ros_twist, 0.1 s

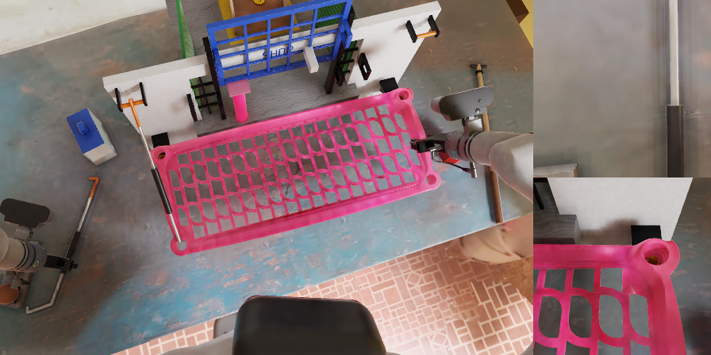R 473 -311 136, 42 12 -90, 30 -95 1, 35. L 189 498 14, 2 -1 -100, -20 -98 0, 13. Camera 117 27 992, 29 1 -96, 3 -100 0

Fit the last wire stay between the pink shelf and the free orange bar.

right_twist: {linear: {x: -0.002, y: -0.001, z: 0.017}, angular: {x: 0.03, y: -0.03, z: 0.02}}
right_gripper: {position: 0.040}
left_twist: {linear: {x: 0.000, y: 0.000, z: 0.000}, angular: {x: 0.00, y: 0.00, z: 0.00}}
left_gripper: {position: 0.000}
